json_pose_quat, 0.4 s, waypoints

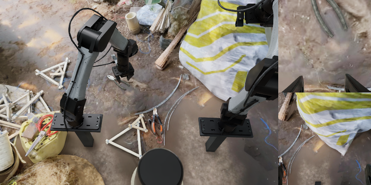R 275 -355 563, 47 -1 -88, 0 -100 1, 98. L 318 149 129, -8 6 -99, 44 -90 -9, 49. Camera -398 11 1135, 53 4 -84, 5 -100 -2
{"right": {"position": [0.275, -0.355, 0.563], "rotation": [0.003, 0.970, 0.000, 0.243], "gripper": 0.098}, "left": {"position": [0.318, 0.149, 0.129], "rotation": [0.040, -0.973, -0.225, 0.032], "gripper": 0.049}}

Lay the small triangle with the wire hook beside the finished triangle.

{"right": {"position": [0.275, -0.355, 0.564]}, "left": {"position": [0.183, 0.071, 0.118], "rotation": [0.085, -0.996, 0.038, 0.005], "gripper": 0.050}}
